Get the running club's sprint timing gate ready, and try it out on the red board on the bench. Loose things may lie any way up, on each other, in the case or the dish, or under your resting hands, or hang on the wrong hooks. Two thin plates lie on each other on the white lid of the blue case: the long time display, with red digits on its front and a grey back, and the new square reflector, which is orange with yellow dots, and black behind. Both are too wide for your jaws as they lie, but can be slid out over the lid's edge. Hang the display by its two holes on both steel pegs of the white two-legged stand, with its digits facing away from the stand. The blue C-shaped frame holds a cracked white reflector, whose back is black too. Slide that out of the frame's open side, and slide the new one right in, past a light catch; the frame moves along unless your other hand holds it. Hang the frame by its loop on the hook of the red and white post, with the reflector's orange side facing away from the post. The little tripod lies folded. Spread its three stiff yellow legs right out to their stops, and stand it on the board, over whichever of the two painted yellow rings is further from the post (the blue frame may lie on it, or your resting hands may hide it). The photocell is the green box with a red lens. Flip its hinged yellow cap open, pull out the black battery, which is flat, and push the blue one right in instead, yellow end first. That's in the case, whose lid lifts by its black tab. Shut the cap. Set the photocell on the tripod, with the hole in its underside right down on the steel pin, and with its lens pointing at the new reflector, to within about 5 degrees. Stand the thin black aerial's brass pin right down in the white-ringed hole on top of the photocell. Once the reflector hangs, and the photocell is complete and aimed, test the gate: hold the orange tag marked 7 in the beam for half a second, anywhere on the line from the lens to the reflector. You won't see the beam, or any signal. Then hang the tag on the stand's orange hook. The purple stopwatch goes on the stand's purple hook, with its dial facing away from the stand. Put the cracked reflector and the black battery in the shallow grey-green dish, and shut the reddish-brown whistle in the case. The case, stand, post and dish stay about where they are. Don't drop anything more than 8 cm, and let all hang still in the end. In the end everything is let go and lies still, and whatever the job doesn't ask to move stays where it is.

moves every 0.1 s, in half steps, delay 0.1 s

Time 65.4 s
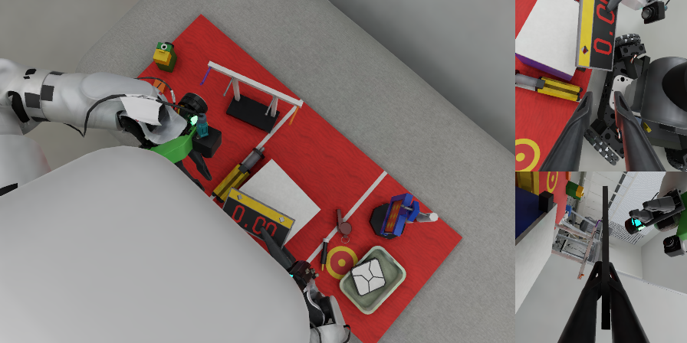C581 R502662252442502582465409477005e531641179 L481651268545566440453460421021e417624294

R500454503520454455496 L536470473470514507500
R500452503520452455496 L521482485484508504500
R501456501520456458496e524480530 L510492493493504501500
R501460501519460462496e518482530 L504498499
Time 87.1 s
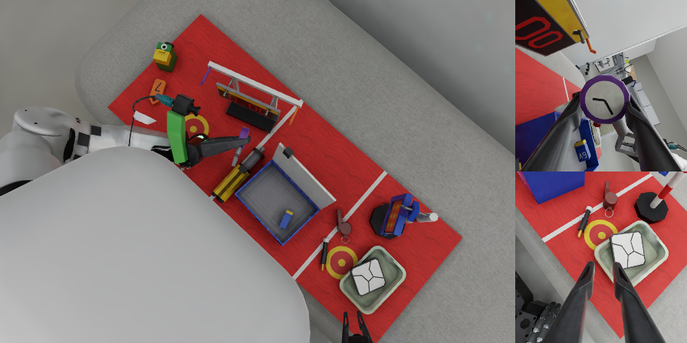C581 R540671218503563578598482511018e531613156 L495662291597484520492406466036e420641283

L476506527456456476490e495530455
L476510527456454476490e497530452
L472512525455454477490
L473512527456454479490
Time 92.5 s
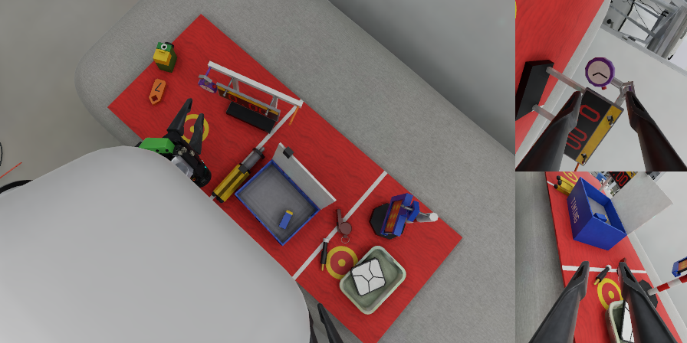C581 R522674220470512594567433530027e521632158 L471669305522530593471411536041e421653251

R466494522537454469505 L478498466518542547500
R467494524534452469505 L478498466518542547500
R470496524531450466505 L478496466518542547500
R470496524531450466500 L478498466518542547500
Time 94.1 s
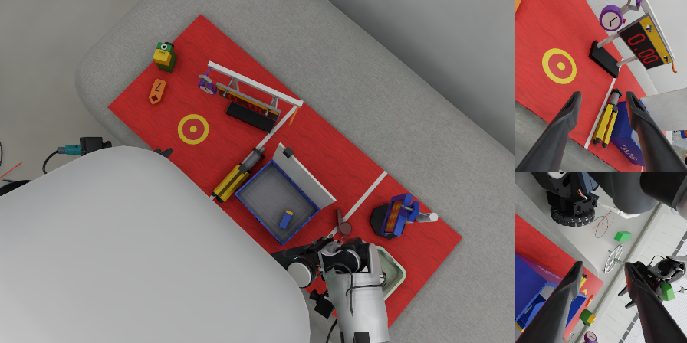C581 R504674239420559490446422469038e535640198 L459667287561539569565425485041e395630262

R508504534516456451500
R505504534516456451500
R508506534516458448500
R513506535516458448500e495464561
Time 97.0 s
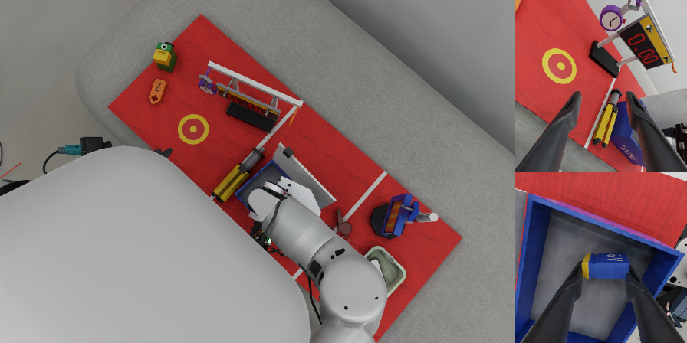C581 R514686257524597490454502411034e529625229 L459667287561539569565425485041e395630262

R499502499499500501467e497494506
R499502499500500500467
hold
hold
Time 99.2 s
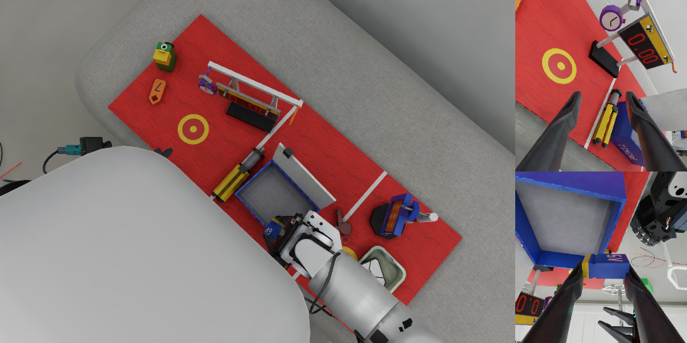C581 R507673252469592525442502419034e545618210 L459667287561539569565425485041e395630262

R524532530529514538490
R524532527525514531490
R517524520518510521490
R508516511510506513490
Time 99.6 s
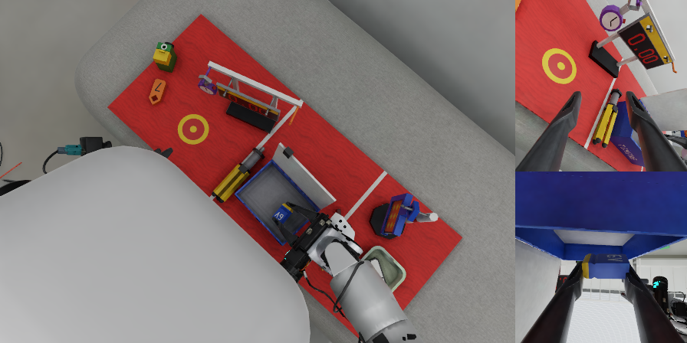C581 R512679260446568550433501426034e544625204 L459667287561539569565425485041e395630262

R503508506504502507490
hold
hold
hold
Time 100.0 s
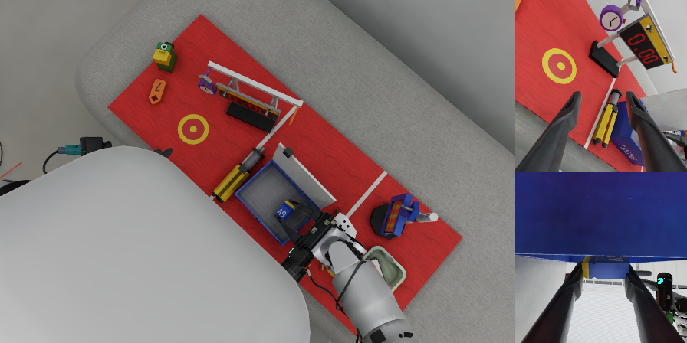C581 R513681261444564553431501427034e543627204 L459667287561539569565425485041e395630262

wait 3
R501510499
R501522496501498504490
R499524496
R500522497
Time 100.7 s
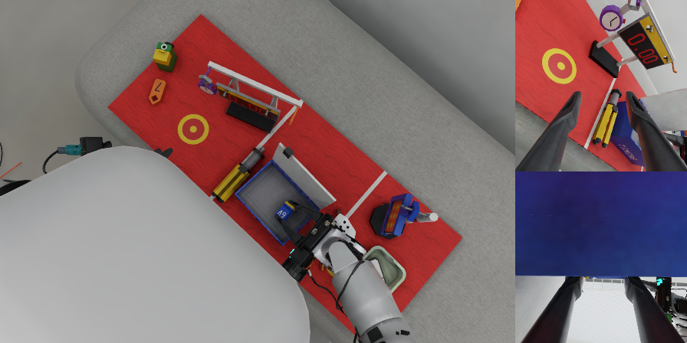C581 R513683261443562553432500427034e542629204 L459667287561539569565425485041e395630262

R500512500499500499514
R499504499499500499508
R500500500500500500506
hold
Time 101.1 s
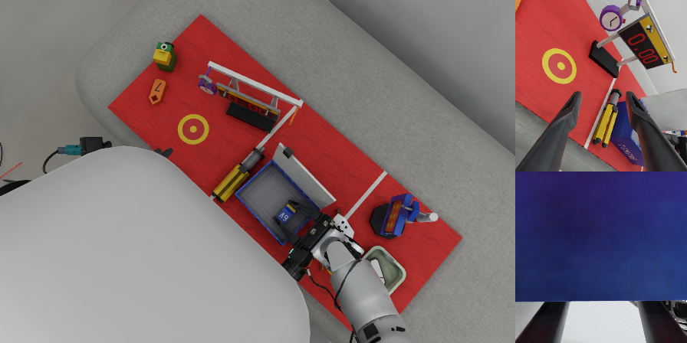C581 R513685260443563553432500427039e541630205 L459667287561539569565425485041e395630262

hold
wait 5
R510488490
R520478480
R521472482501502501500
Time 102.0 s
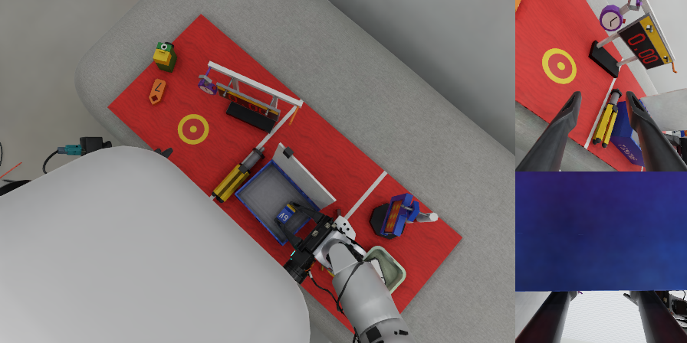C581 R514684259442562553432500426040e542629204 L459667287561539569565425485041e395630262

R516470487503504506500
R491458506507508518500
R467448521510512530500e504490499
R446432534514518545500e500500503
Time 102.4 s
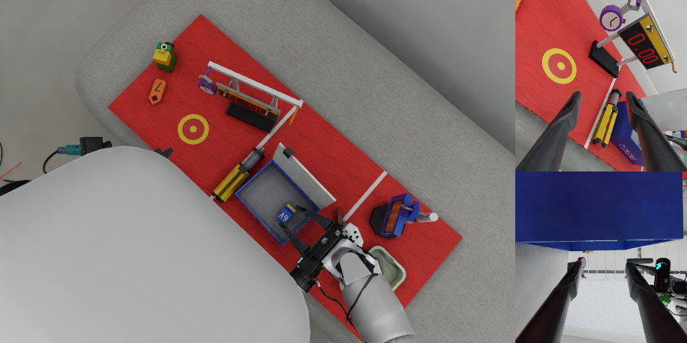C581 R514676258439554557429495430040e544626200 L459667287561539569565425485041e395630262

R433418541517522557500
R435414542517522562500 L513502496503510503500
R443412539517522562500 L523504492504520504500
R460414537515520561500 L544510482508540509500
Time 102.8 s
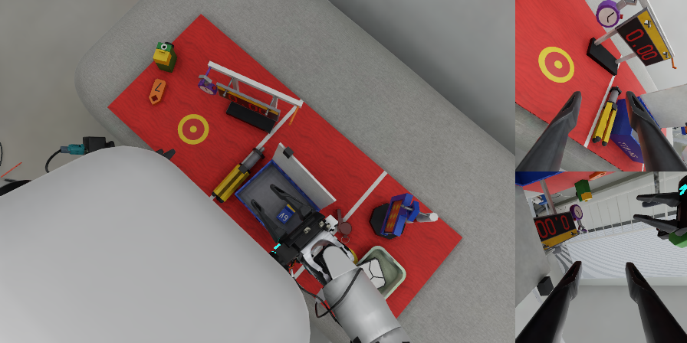C581 R501658267434518573426471440040e543628201 L461667286564539566565426481041e396631263

R476416532515518564500 L561514473513556513500
R489416531515520564500 L565522475513560521496
R497418528512518564500 L565532478513560530500
R510426524512518564500 L564538488514554537495
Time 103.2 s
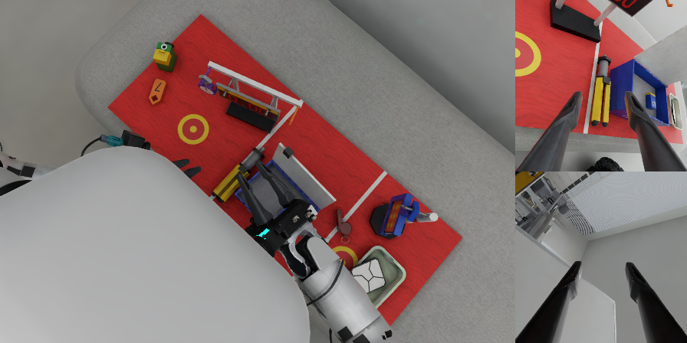C581 R497642273444484581435447445040e540632203 L472671281579543543561435454040e400634269

R517432520514518565500 L562542495514548543500
R530442516512516567500 L561542502511540548495
R540448512511516565500 L559542509511532554500
R549458507510518564500e473530498 L554534517507516558500e590542509
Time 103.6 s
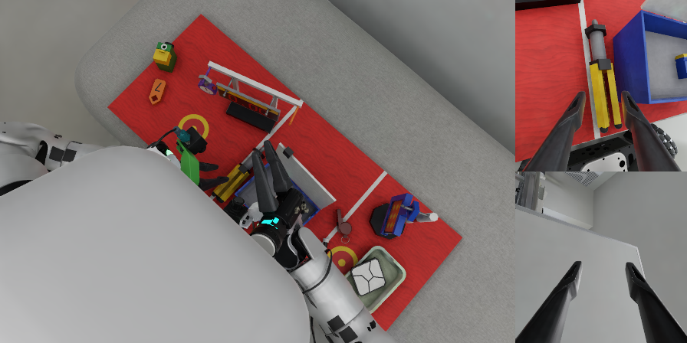C581 R502626278475452584464424446040e535638205 L485682279568571517557463426033e415641279

R551464503510516567500e472530497 L549524524505504559500e593552475
R558478496508516568500 L539516523500486562500e598556451
R561488490508516565500 L535506521497474562500e612548443
R565500486507516567500 L525500514494470551500e594532452
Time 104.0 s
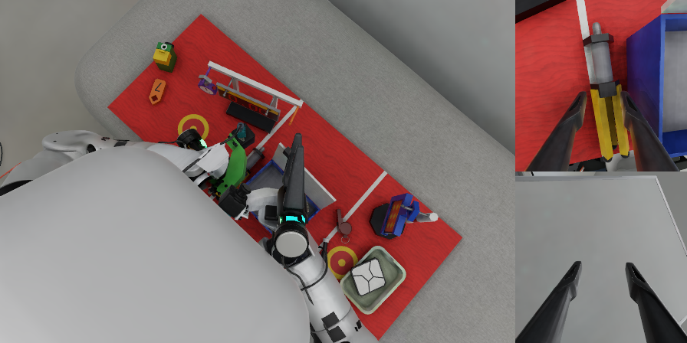C581 R514619278513443581498418443040e531643205 L493687282539590519563488424032e431649277

R565506483507516567500 L517496506493474535500e574516466
R564518476505516565500 L511496500496488513500
R561526471505516565500e466528477
R561538465504516566500e459530470
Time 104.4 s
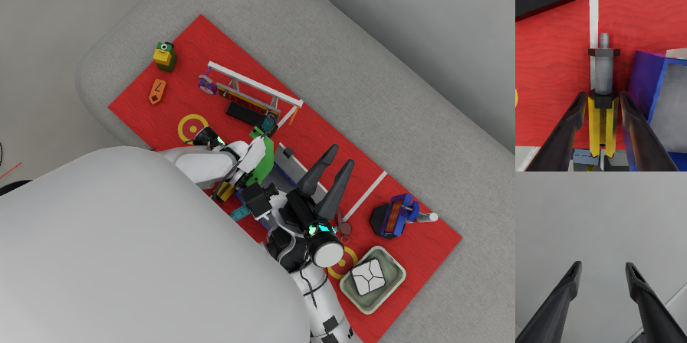C581 R529621274549455575530428438040e527646202 L496687284518596519574500433032e442653271

R558548459505516568500 Le506508475
R553554454504518566500 Le506510472
R548560449502518565500 L499502496
R540568441504518564500e446522460
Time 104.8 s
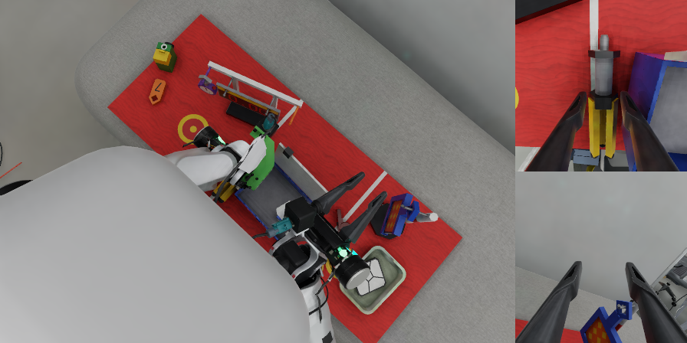C581 R541632265574485566553452430040e520651195 L496686284518596520574500433032e443654268

R533572437504520564500e434522459
R523580432505522568500
R519580428507522567500
R509580424505520562500
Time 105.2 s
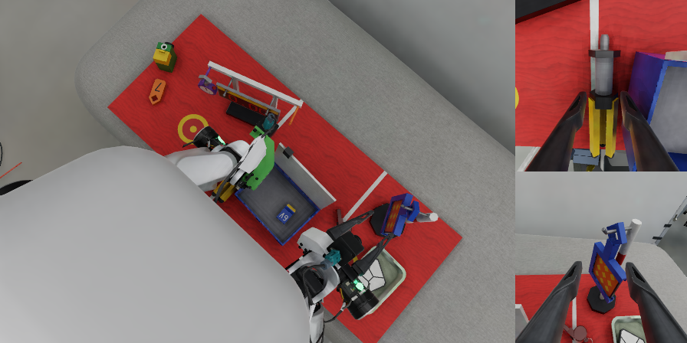C581 R547646254581517556559480422040e511654187 L496686284518596520574500433032e443654268

R500580421507522558500e425500459
R496568431507520550500e417500476
R492558441505518542500
R496536462503512525500
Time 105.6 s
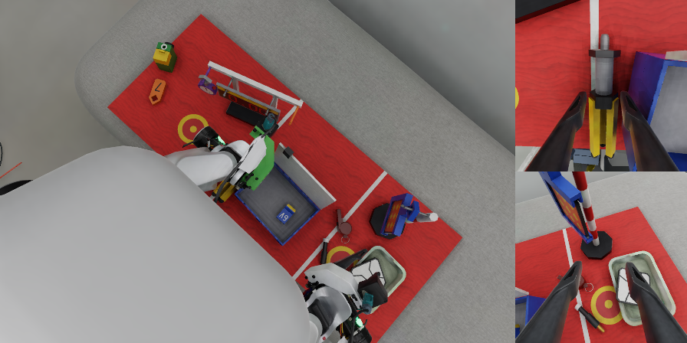C581 R547664237572552545547511413040e498654179 L496687284518596520574500433032e443654268

R499520476503506514500
R500508489501502507500e472500508
R499502496e474502514
hold
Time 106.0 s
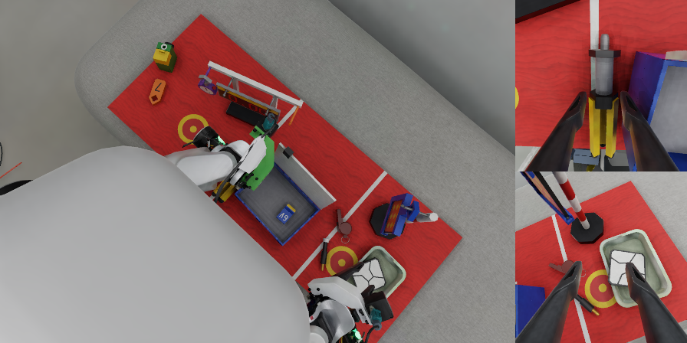C581 R547668233568559543543516411040e494653178 L496687284518596520574500433032e443654268

hold
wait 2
L501512501
L503524503
L504530504
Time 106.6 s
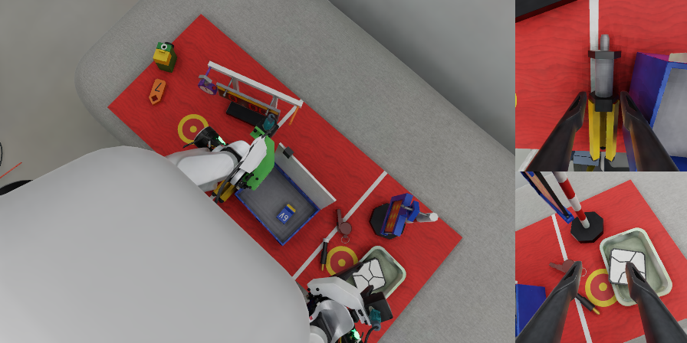C581 R547668233568559543542517411040e492653178 L496688284518596520574500433032e443654267

L504534504e513506476
L500500500
L500500500500500500500
L504512510
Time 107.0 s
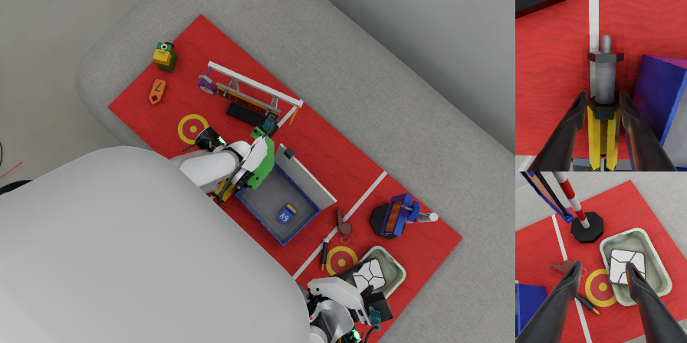C581 R547668233568559543542517411040e492653178 L496690285518596520574500433030e444655264

L503506503
hold
hold
hold
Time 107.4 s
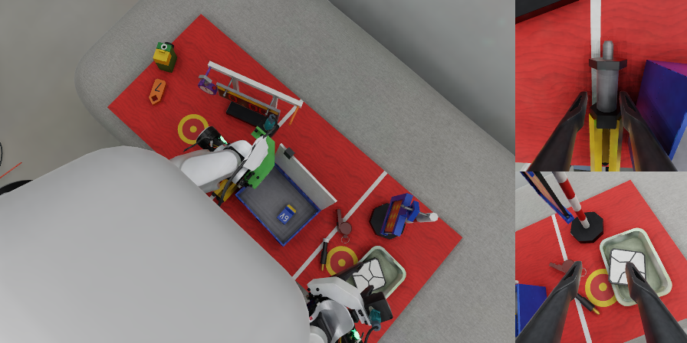C581 R547668233568559543542517411040e492653178 L497692285518596520574501433030e445654265

hold
hold
L500502500499500499470
L501504499499500499470
L499506499499500499485
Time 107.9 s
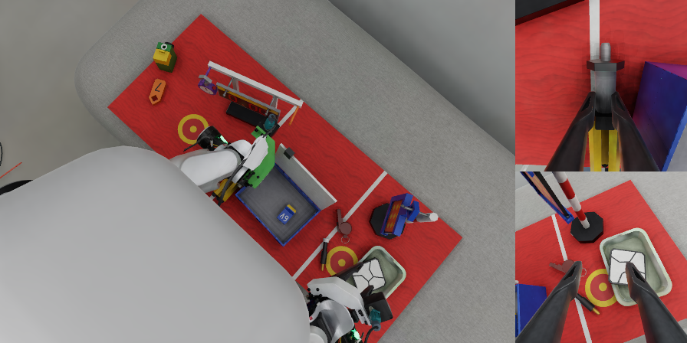C581 R547668233568559543542517411040e492653178 L497692286519596520574500433015e445654265

L500508497496500499488
L499510496496500499488
L500500500500500500488
L500500500500500500490
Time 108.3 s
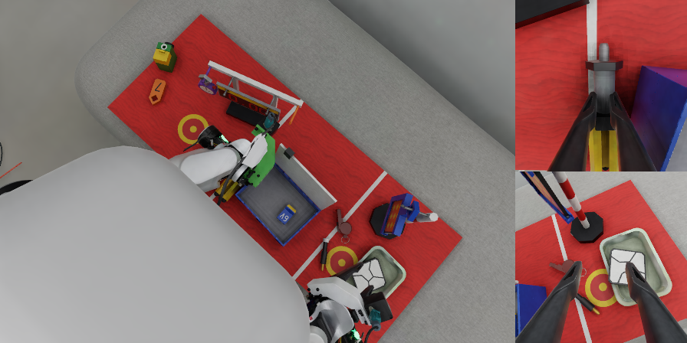C581 R547668233568559543542517411040e492653178 L498692286521596520574497433014e445654264

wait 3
L496502499
L494502497
L493500496
L492500497
L492502497
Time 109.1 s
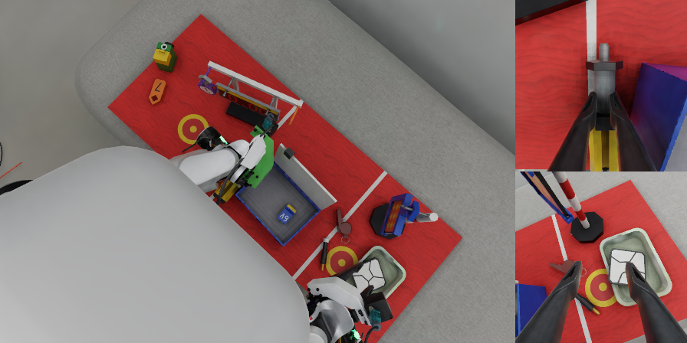C581 R547668233568559543542517411040e492653178 L497692285522596519574497433014e444655264

L492502497
L492500497e497504486
L493500499e500504486
L496500496
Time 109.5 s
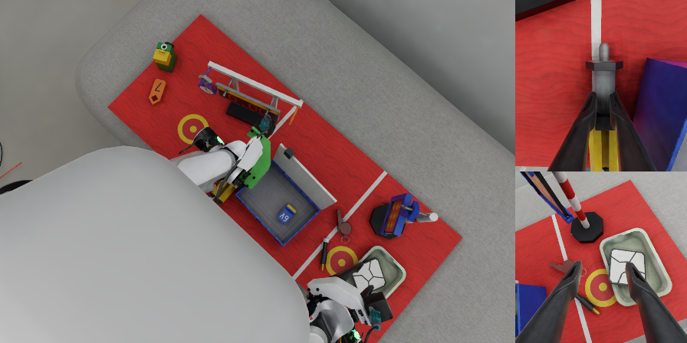C581 R547668233568559543542517411040e492653178 L496692285521596520574497433014e443655263

L494500497
L493500499
L492502500
L492502500
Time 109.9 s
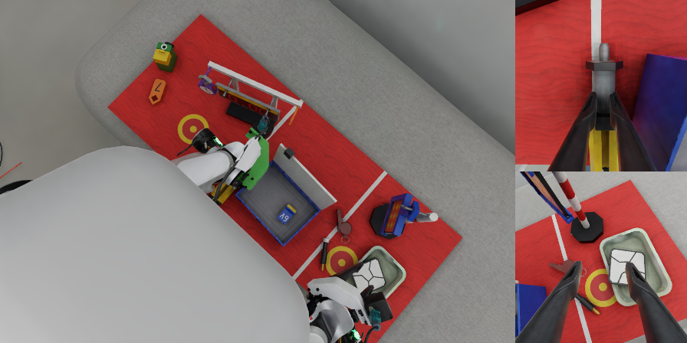C581 R547668233568559543542517411040e492653178 L495692285522596519574497433014e442655262

L492500500
L490500501
L492500500
L492502500
